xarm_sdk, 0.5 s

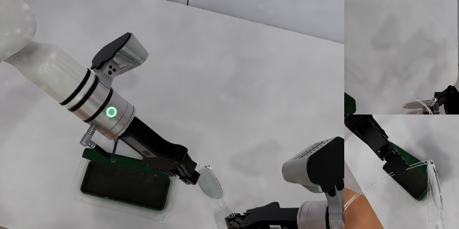R 237 -48 114, 2 64 -77, 65 -59 -48, 4. L 276 30 175, -22 -75 -62, -10 -62 78, 6. Camera 100 21 785, 40 8 -91, 20 -98 0
right.set_servo_cartesian([236.7, -48.1, 113.8, -148.3, -25.3, 32.9])
right.set_gripper_position(60)
left.set_servo_cartesian([275.7, 29.9, 174.8, 128.7, 3.4, -13.4])
left.set_gripper_position(83)

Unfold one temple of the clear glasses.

right.set_servo_cartesian([232.9, -50.3, 111.4, -148.1, -24.6, 32.9])
right.set_gripper_position(0)
left.set_servo_cartesian([279.0, 31.4, 174.8, 128.7, 3.2, -13.4])
left.set_gripper_position(224)
